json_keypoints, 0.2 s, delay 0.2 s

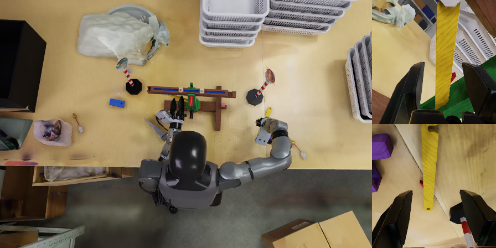R 268 -315 55, 25 -5 -97, 29 96 2, 52. L 315 79 155, 100 2 0, 1 -68 74, 42. Camera -48 9 1340, 21 2 -98, 10 -100 0
{"right": {"points": [238.4, -308.9, 171.6, 257.4, -349.9, 54.7, 278.6, -280.7, 56.2]}, "left": {"points": [195.4, 76.4, 154.8, 315.8, 58.2, 177.5, 314.9, 99.9, 132.2]}}

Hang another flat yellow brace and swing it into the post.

{"right": {"points": [244.6, -320.2, 140.5, 263.4, -359.3, 24.4, 284.0, -300.4, 24.6]}, "left": {"points": [195.3, 76.3, 154.7, 315.8, 57.7, 177.7, 314.9, 100.0, 131.8]}}
